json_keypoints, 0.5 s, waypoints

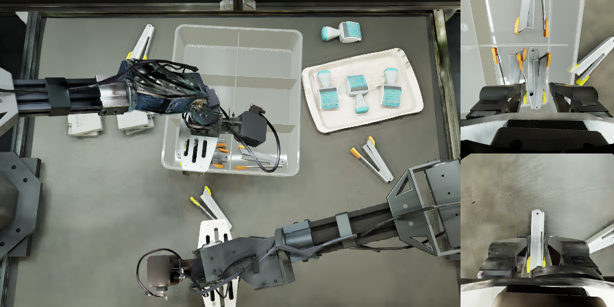R -111 23 12, 0 1 -100, 99 10 0, 18. L 98 70 38, -16 0 -99, -99 6 16, 33. Camera -120 -1 850, 26 2 -97, 1 -100 -1
{"right": {"points": [-111.4, 22.0, 132.2, -130.2, 21.0, 12.1, -92.5, 24.9, 12.2]}, "left": {"points": [117.8, 69.7, 156.4, 72.4, 71.6, 42.2, 124.5, 68.6, 33.7]}}

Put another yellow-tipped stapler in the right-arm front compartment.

{"right": {"points": [-104.3, 23.0, 131.3, -114.5, 21.9, 11.3, -94.1, 23.9, 11.3]}, "left": {"points": [141.8, 84.8, 202.1, 98.4, 81.5, 87.1, 151.3, 85.1, 79.5]}}
